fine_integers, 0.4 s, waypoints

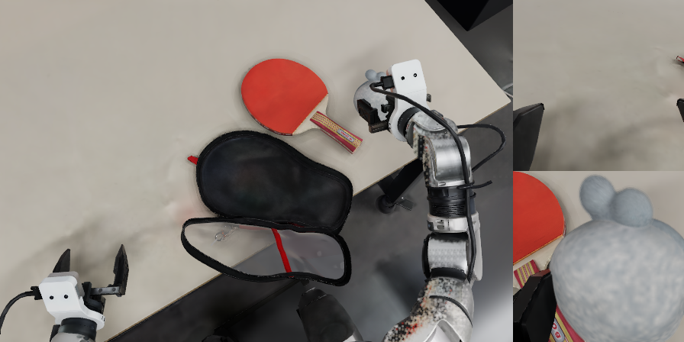R 339 -390 90, 75 -18 -64, -27 -96 -5, 66. L 362 139 84, 81 -50 -31, -49 -86 11, 82. Camera 110 3 844, 29 -18 -94, -54 -84 0
33874,-38986,9046,27470,-4178,13035,6580,36245,13894,8445,22140,-4918,15513,8200

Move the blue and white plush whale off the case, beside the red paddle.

35359,-44389,4426,26345,-6714,11495,4424,36245,13894,8453,22139,-4921,15516,8200
